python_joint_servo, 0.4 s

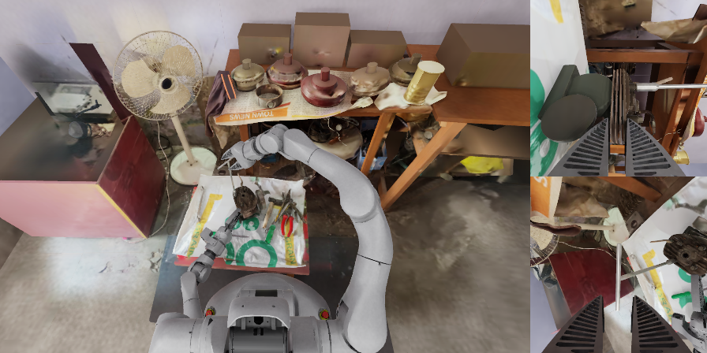R joints 72 -16 -120 -69 -140 -13 -42, 656 161 452, 33 61 -72, -47 -56 -69, 42. L joints 58 -3 -21 -88 -78 47 -17, 606 149 126, 89 -45 0, 0 -1 100, 23. Camera -93 -32 1290, 63 3 -78, 1 -100 -3
right.servo_j([1.257, -0.278, -2.102, -1.210, -2.441, -0.224, -0.725])
right.gripper.move(0.042)
left.servo_j([1.018, -0.055, -0.358, -1.533, -1.353, 0.813, -0.290])
left.gripper.move(0.023)

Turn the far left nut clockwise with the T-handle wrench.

right.servo_j([1.139, -0.139, -2.090, -1.019, -2.445, -0.239, -0.729])
right.gripper.move(0.030)
left.gripper.move(0.000)
